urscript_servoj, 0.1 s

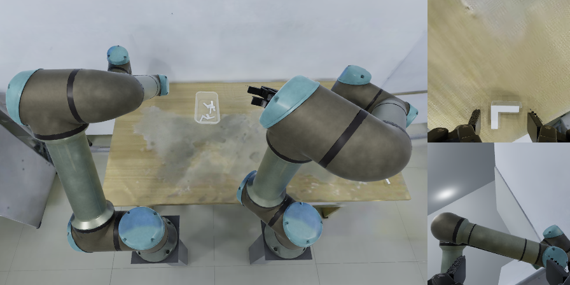R joints 47 -87 118 -11 -39 15, 356 -94 365, 12 97 22, 87 1 -50, 87. L joints 90 -60 106 -146 -79 -52, 632 413 25, 17 20 -97, -80 60 -2, 55. Camera -153 26 994, 48 -1 -88, -2 -100 0
servoj([0.8183, -1.5172, 2.0637, -0.1857, -0.6724, 0.2597]) # right
rq_move(1) # right
servoj([1.5637, -1.0472, 1.8431, -2.5549, -1.3747, -0.9010]) # left
rq_move(94) # left

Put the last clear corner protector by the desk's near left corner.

servoj([1.5617, -1.0672, 1.8428, -2.5340, -1.3743, -0.9031]) # left
rq_move(93) # left
